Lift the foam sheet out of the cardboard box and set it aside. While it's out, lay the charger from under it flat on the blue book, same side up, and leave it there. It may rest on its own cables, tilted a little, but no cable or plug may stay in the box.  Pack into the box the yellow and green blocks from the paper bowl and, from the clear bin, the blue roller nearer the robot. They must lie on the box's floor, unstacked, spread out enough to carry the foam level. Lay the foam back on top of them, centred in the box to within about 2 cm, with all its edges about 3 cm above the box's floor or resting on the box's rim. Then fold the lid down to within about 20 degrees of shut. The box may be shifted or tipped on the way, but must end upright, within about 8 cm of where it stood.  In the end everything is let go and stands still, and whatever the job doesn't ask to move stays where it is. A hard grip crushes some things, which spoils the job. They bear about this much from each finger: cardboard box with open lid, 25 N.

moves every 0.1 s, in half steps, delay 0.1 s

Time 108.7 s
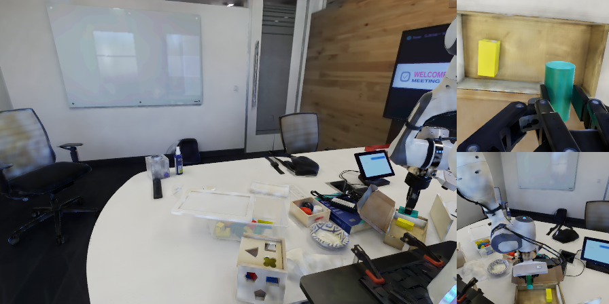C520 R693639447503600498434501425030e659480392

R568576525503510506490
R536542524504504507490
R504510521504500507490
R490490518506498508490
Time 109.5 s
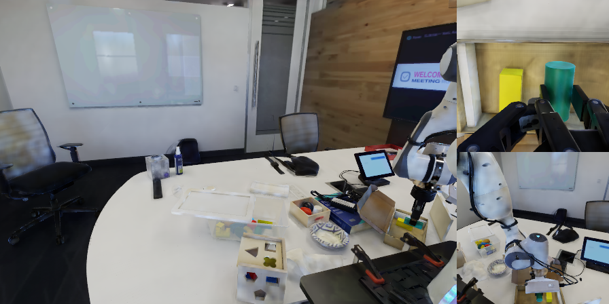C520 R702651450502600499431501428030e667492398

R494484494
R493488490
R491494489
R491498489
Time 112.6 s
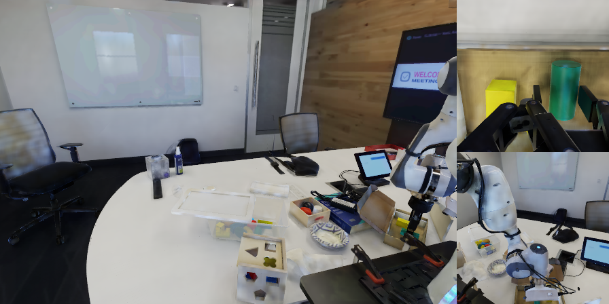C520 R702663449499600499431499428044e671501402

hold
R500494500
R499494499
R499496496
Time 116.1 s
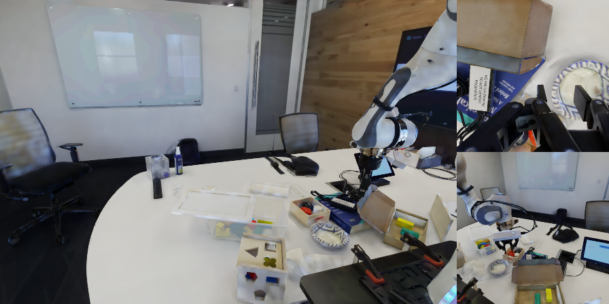C520 R636618451500600499448499415035e637464377

R316518516501486499500
R315526520501486499500
R311532527500486500500
R308538533500486500500
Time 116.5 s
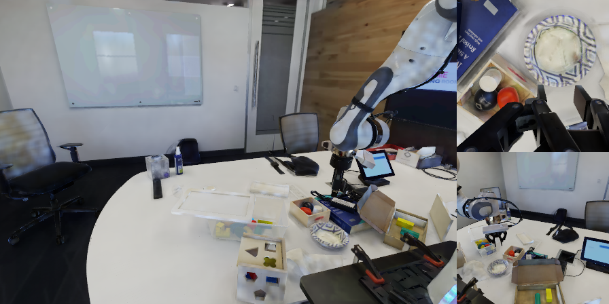C520 R604618450500600500455500410035e627466378

R307542534500486500500
R305544533497484500500
R304546531497484500500
R302546533497486500500
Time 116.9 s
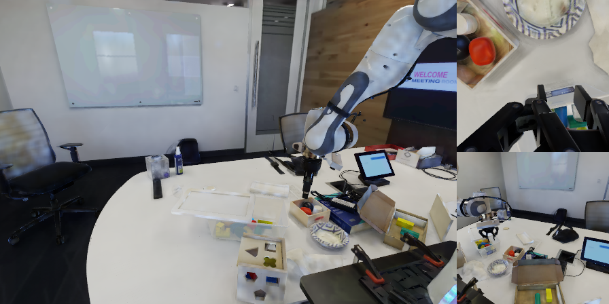C520 R576621451499600501463501407035e617471383

R301546534499486499500
R299546533497486497500
R356540530497490497500
R411536528497494497500
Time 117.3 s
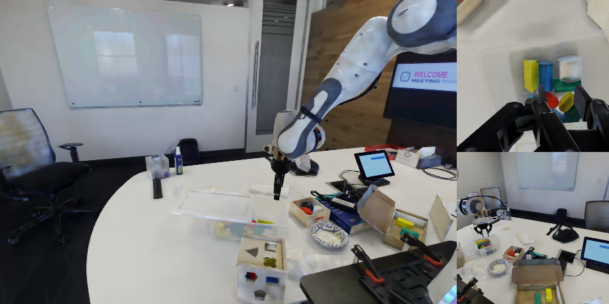C520 R548623452499600501470500405035e607478387

R462530527
R486524526
R493518521
R493516518
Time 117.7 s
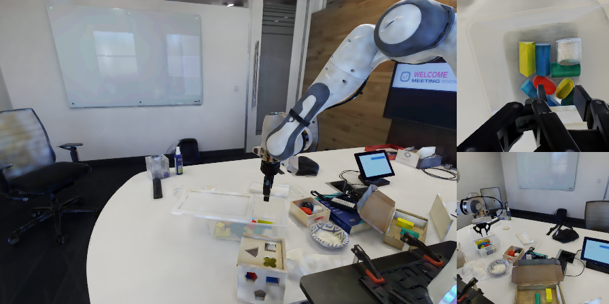C520 R544625453499600500471500404035e603481389

R493514516
R493512510
R494508506
R497502503
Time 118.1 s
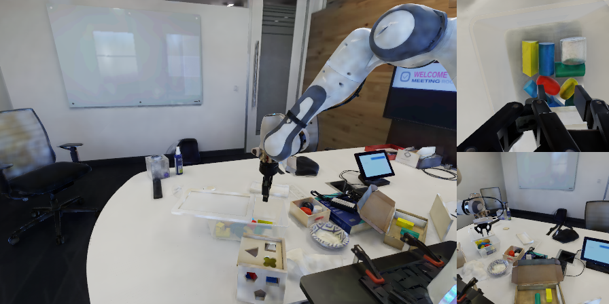C520 R543628455500600500471500404035e602484391

hold
R500496497
R501496496
R501496496
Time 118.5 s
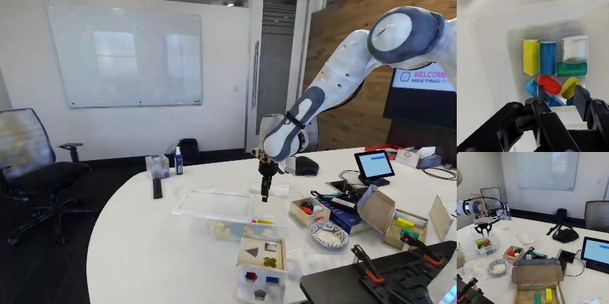C520 R543628456500600500471500404035e602484391

R501496496
R501496496
R501496496
R501496496
R503496497
R503496497
R504496499
R504496499
R511526494500496500500
R517556489500492500500
R521582487500488500500
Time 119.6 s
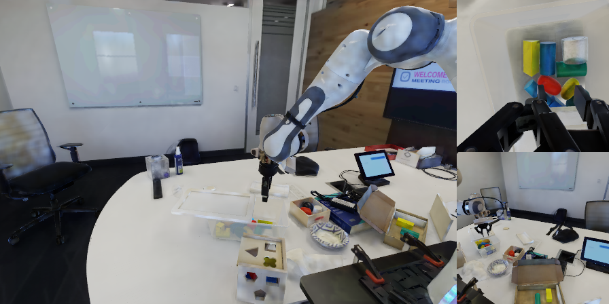C520 R545629455502600499472500404035e602485392

R511576494501490504500
R503588500503490506500
R499594504503492506500
R497596506503494506500
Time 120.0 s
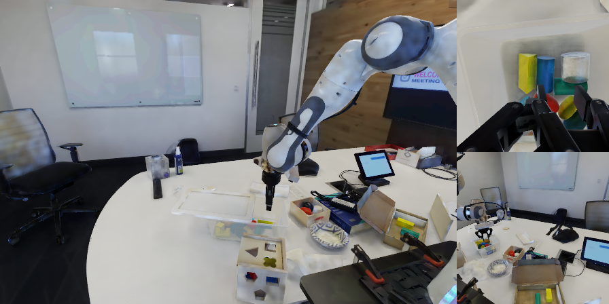C520 R548638453502600499476499403035e601488394

R492600509503496506500
R486596514503496506500
R480590517503496506500
R478580520503498506500
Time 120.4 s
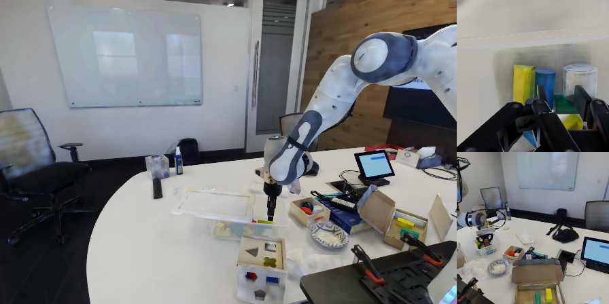C520 R550650451502600498477499403035e598496398

R478570520503498506500
R480560520504498504500
R480552520506498506500
R482542519506498506500
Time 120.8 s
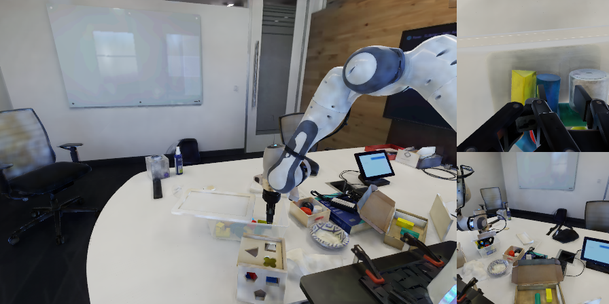C520 R549657451503600498477499403035e597501400

R482538516503498506500
R482536516503500506500
R485538516503500506500
R485540516503500506500
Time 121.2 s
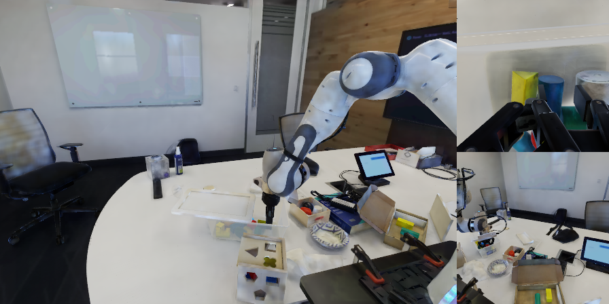C520 R549659452502600498478499403035e596504401

R485540513503500506500
R483536511503498506500
R485532510503498506500
R483528509503498506500
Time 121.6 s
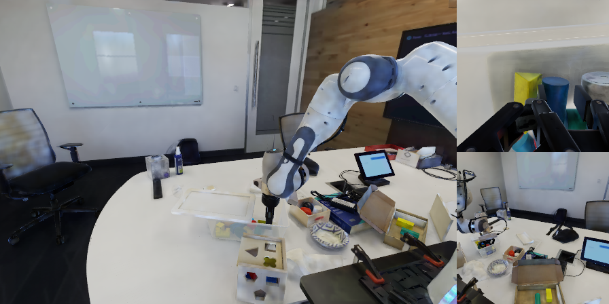C520 R549661452502600498477499403035e595505402

R485526507503498506500
R485524507503500506466
R485524507503500506466
R487522507501500504470
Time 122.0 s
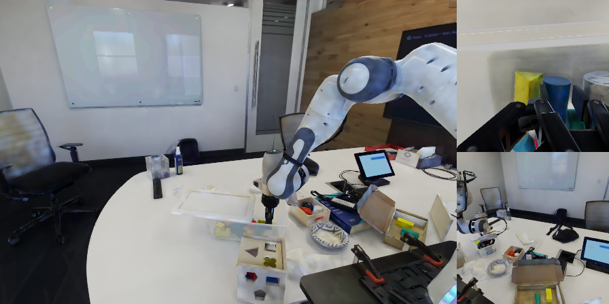C520 R548662453502600499478499403030e595506402

R489520506501500504473
R490522504501500504474
R500500500500500500474
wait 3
R497504500
R496508499500500503490
R496508499500500503514
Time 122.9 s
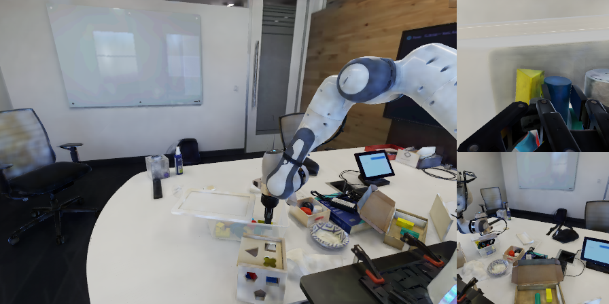C520 R548662453501600499478500403027e595506402

R496510499500500503506
R496512499500500503506
R494512500
R496510501
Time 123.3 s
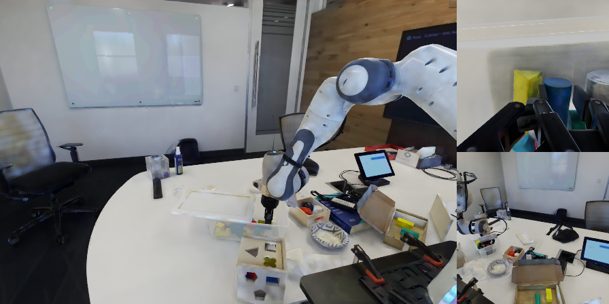C520 R548664453501600499478500403033e595507402

R497508503
R497504503
R497502503
R497500503
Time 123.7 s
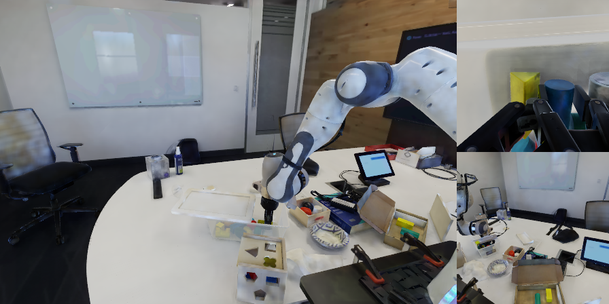C520 R548665453501600499478499403033e595509403

R497498503
R497496503
R497496503
R497496503
R497496503
R499496501
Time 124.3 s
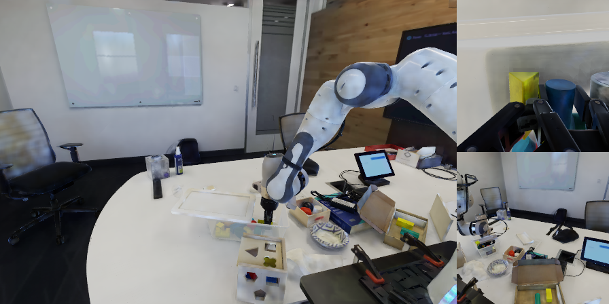C520 R547665453501600499478500403033e595509403

hold
R500498500500500500468
R501498499500500500468
R501498499500500500470
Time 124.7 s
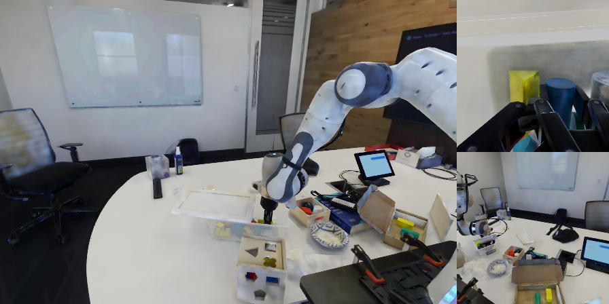C520 R547665453500600500478500402031e595509403

R501498499500500500470
R501498499500500500470
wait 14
R501452499
R501406499
R501364499
R504338493
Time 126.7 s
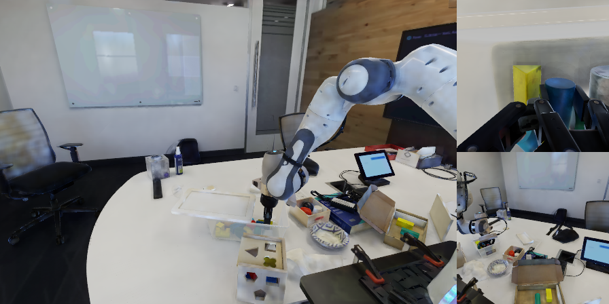C520 R546660454499600501478501402031e596505401

R530332484
R554338477496504496490
R607374468494508497490
R651410463494514497490
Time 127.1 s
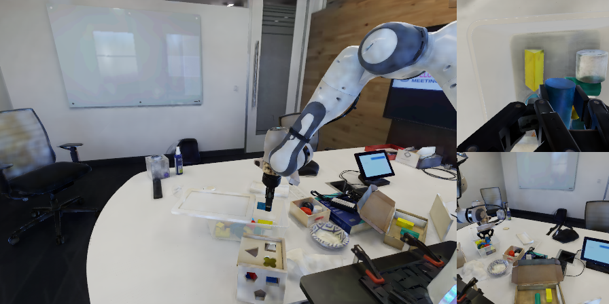C520 R550634456499600503477503403031e605487394

R682440457491518497490
R691454457493518499490
R686458462496518501490
R681456464499518504490
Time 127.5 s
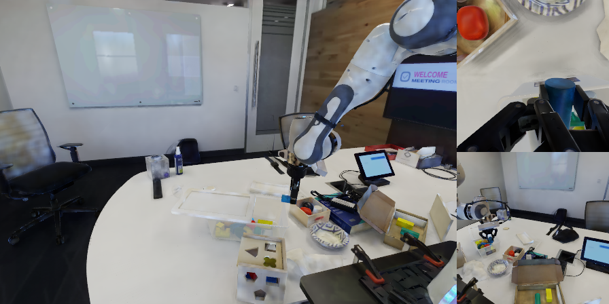C520 R579627452502600500468501405031e617475388

R678454467500520503490
R677454469500520503490
R677454472500520503490
R677456474500518503490
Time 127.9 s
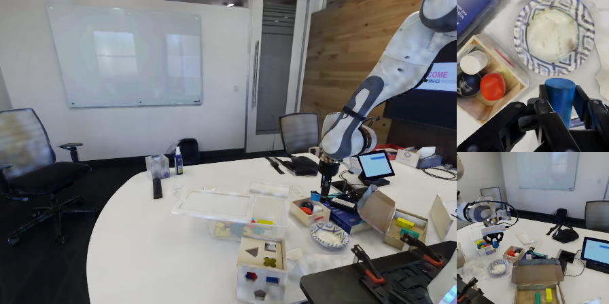C520 R604623449501600499460500408031e628468382

R678464479503518503490
R678470479503518503490
R678478481503520503490
R678486481501520501490
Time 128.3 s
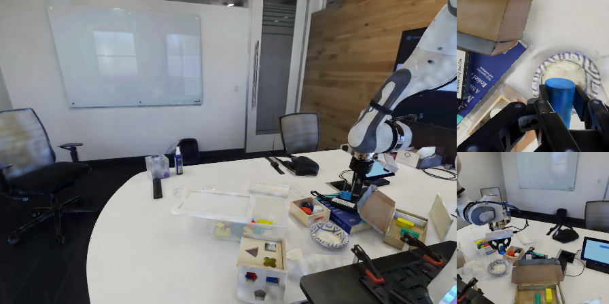C520 R636618444501600499450500413031e638463375

R675504484501520501490
R672520487501520501490
R653554493503518503490
R636584499501518504490
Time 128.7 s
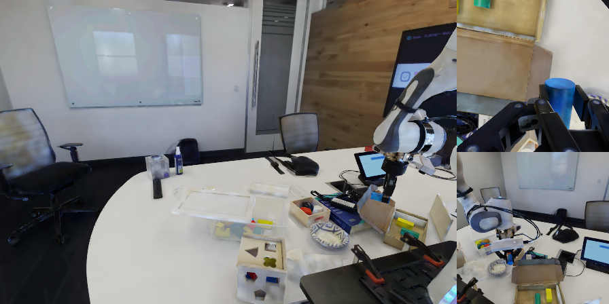C520 R663619440501600500442501419031e646464374

R616618505500518503490
R605642513500516503490
R601656517499516501490
R602664519499516501490
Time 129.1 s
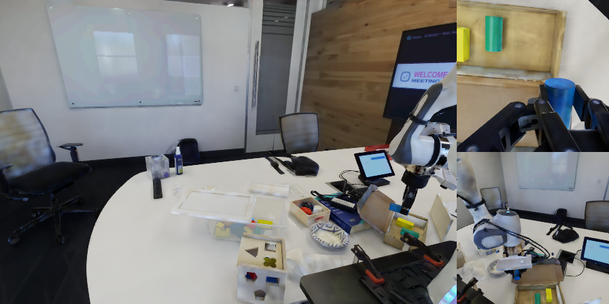C520 R678631437501600500436500423031e655470381

R577624522499512501490
R550584524500508500490
R527546527
R513520527
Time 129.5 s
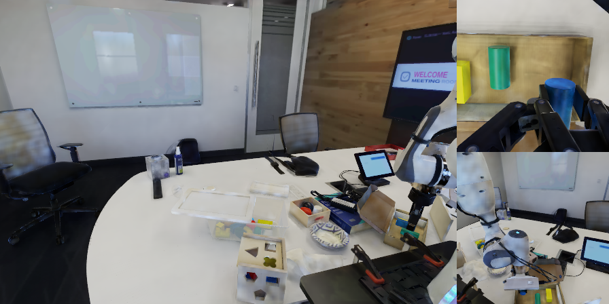C520 R687648437500600499431499427031e665483392

R510510524
R507508521
R506510517
R502512510
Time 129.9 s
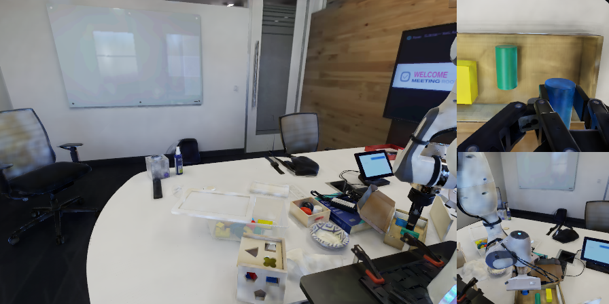C520 R689648439500600500431500428031e665484393

R500510503
R501506499
R503502497
R504498496
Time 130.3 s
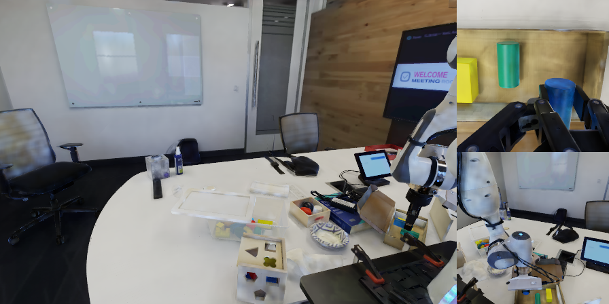C520 R688650440500600500431500428031e665486394

R503496497
R500496497
R499496499
R499496499
R499496499
R500496497
R500496497
R499496499
R499520499
R499540499
R499556499
